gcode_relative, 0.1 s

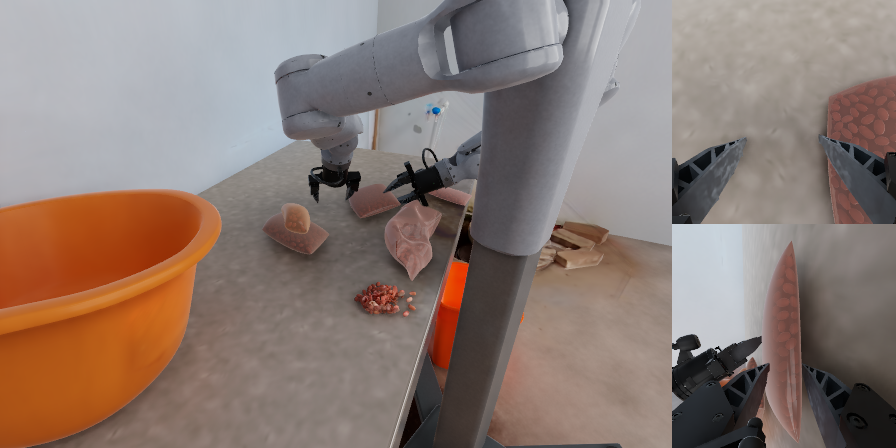R 380 -144 31, 68 57 -47, -36 -30 -88, 33. L 496 -32 20, 35 -24 -91, -58 -82 -1, 82. Camera -205 701 486, 60 -64 -47, -73 -68 0

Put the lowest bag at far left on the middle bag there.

T1 G91 G1 X0.0 Y0.0 Z-0.3 A-0.4 B0.1 C-0.1 S0.0
T2 G91 G1 X1.4 Y1.5 Z0.3 A0.3 B-0.3 C0.2 S82.6
